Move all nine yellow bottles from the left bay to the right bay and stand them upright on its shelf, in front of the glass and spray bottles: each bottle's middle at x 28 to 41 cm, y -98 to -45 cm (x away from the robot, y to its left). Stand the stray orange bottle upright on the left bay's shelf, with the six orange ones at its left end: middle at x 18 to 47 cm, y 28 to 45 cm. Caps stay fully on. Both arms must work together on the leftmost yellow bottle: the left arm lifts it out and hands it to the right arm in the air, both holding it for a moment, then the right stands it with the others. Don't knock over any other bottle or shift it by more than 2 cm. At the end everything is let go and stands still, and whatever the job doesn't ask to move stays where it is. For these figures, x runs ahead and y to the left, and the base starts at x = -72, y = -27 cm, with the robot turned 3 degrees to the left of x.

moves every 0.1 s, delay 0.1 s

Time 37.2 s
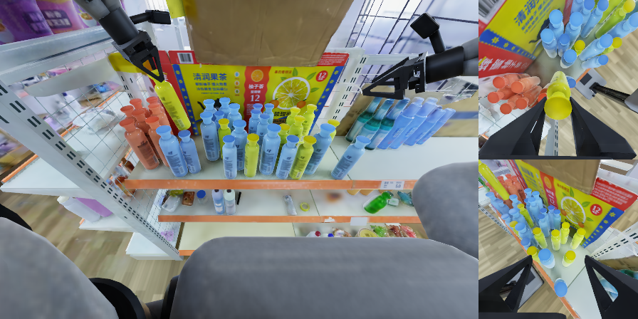C546 R585539354438556555567500575089e620556259 L445535359527593524568499426038e425503265

R446499497507485508500 L551466481500507502490
R436500496507482511500 L563475482499509504490e524474502
R428497494508481513500 L575484485498511506490e532474510
R428492493509482513500 L580483489499512506490
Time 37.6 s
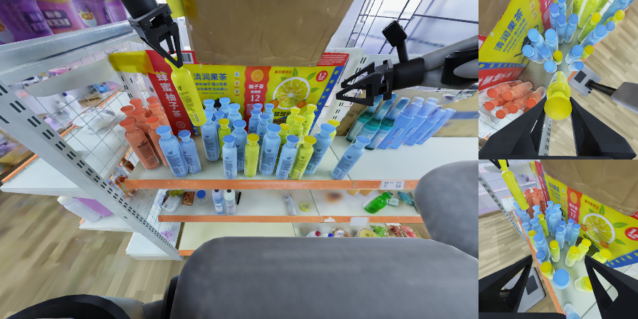C546 R563541352422544544549502587089e617562262 L465527351528595518560497420038e431495265

R429494491507483514500 L577484495499513507490
R432494491506484514500 L575492496497513507490
R444494492505487512500 L563496499498511507490
R456493494505489509500 L554495500499510507490e547482508
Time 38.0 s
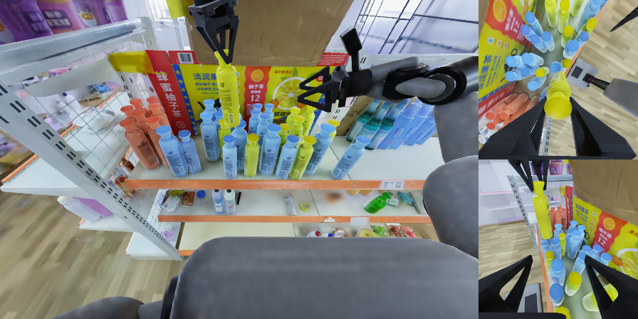C546 R536541348407526525527503596089e611571268 L495524349522597509546498411038e446489273

R470493497504493506500e494501508 L536495501500507505490e538483500
R478495498503496505500e497498506 L525494501501504503490
R488496500502498503500 L513493501502502502490
R493497500 L505496501
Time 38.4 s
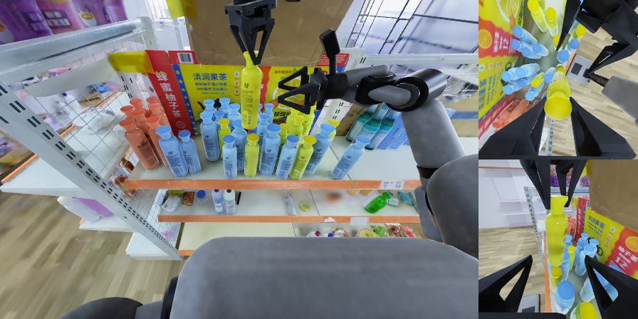C546 R524540346403517516517500599089e607573271 L508524349516598506538499408038e459485276

R497497501 L500497501
R498497501 L499497501e505494495
R499498501 L499497501e505494495
R499497501 L500494502
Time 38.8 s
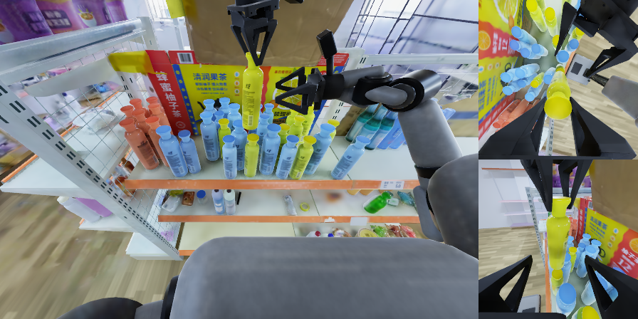C546 R523540346403517515515500599089e607573272 L508525349516599505539498408038e460484275

R499497501 L501494502
R500497501 L501497501
R499498501 L500498501
R499498500 L500499500
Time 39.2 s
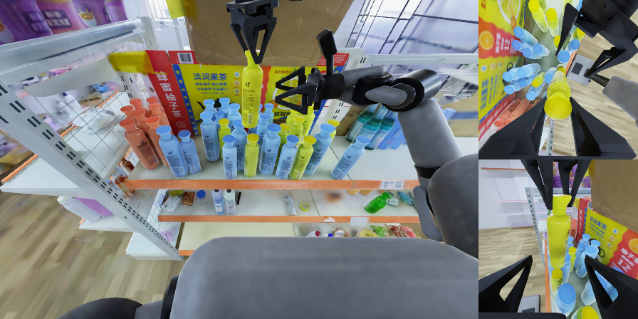C546 R522540346403517516516500599089e607573272 L508523349516599507538500408038e461483275

hold
hold
hold
hold
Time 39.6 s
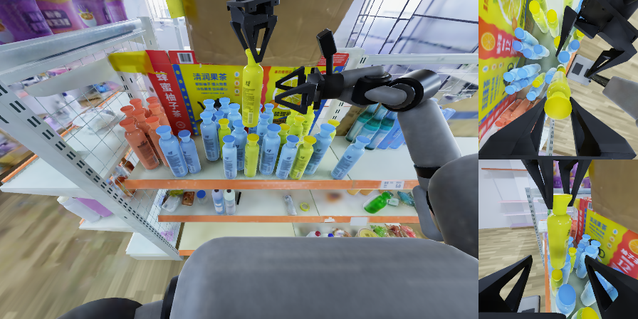C546 R522539346403516516516500599089e607573272 L508523349516599507538500408038e461483275

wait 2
R496500501
R491501502
R478502503
R470503506
R467502506
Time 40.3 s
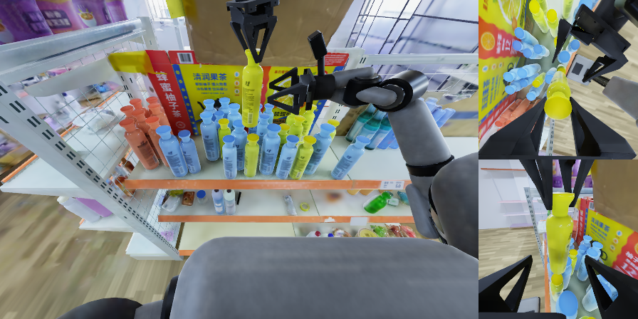C546 R516541347403516515516500599089e605573275 L508523349516599507538500408038e461483275

R469500507
R476499506500500500486e493493512
R483499504500500500486e497492509
R492499504501500500492
